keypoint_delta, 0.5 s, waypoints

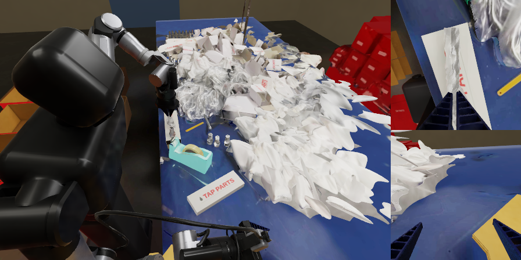R 244 670 177, 94 27 21, 21 0 -98, 103. L -139 706 836, 2 98 18, 100 0 -9, 8. Camera 778, 0 70 72, 100 -1 0

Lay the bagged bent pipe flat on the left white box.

L501519499493500502508500500
